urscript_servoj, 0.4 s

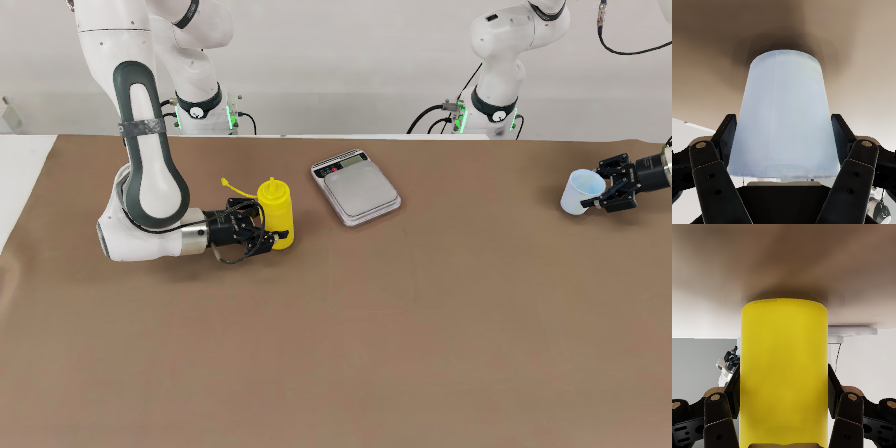R joints -5 25 7 -118 59 97 35, 457 -158 59, -38 85 -37, -91 -41 0, 64. L joints 17 10 16 -128 -31 96 -23, 365 527 56, -20 -72 -67, 96 -27 0, 72. Camera 1063 -51 882, -59 1 -81, 1 100 1
servoj([-0.0796, 0.4370, 0.1241, -2.0571, 1.0223, 1.6956, 0.6049]) # right
rq_move(68) # right
servoj([0.2919, 0.1745, 0.2751, -2.2283, -0.5367, 1.6668, -0.3984]) # left
rq_move(45) # left

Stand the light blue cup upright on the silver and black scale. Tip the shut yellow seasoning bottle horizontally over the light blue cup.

servoj([-0.0759, 0.4273, 0.1180, -2.0599, 1.0228, 1.6892, 0.6088]) # right
rq_move(186) # right
servoj([0.2918, 0.1689, 0.2751, -2.2333, -0.5367, 1.6697, -0.3900]) # left
rq_move(164) # left
